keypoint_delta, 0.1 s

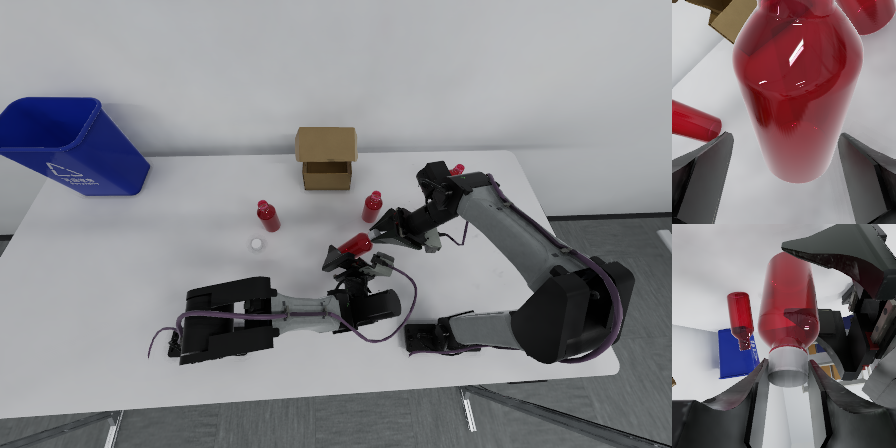R 123 554 242, -59 80 -12, -3 -17 -99, 30. L 45 641 222, -2 16 99, 79 61 -9, 86. Camera 728, 3 90 44, 100 -3 0

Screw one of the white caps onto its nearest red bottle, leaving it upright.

R492507497500499484504502504 L502502502505502500497498501
